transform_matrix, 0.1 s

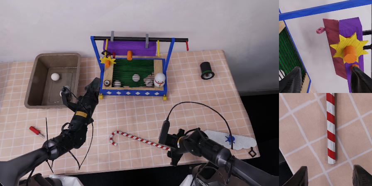R 113 -187 63, 7 16 -98, 92 -40 0, 43. L 354 101 223, 94 -31 -14, 7 -22 97, 51. Camera 4 -29 856, 43 -5 -90, -8 -100 2
right matrix: 0.392 0.918 0.069 0.113 0.903 -0.398 0.160 -0.187 0.174 0.000 -0.985 0.063; gripper: 0.043
left matrix: 0.327 0.069 0.942 0.354 0.926 -0.221 -0.305 0.101 0.187 0.973 -0.137 0.223; gripper: 0.051

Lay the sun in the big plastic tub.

right matrix: 0.386 0.920 0.068 0.112 0.906 -0.392 0.160 -0.187 0.173 0.000 -0.985 0.061; gripper: 0.042
left matrix: 0.287 0.039 0.957 0.364 0.952 -0.118 -0.281 0.088 0.102 0.992 -0.071 0.234; gripper: 0.050
